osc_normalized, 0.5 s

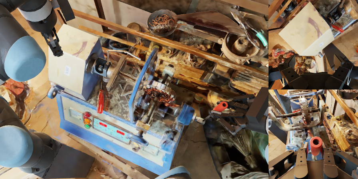R 358 -222 235, 11 69 -71, 98 -20 -4, 28. L 328 317 305, -2 3 -100, -65 -76 -1, 85. Camera 79 -69 971, 30 14 -94, 41 -91 -1

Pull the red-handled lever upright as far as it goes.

[-0.072, -0.014, 0.016, -0.034, -0.092, 0.177, 0.35, 0.000, 0.000, 0.000, 0.000, 0.000, 0.000, -1.00]
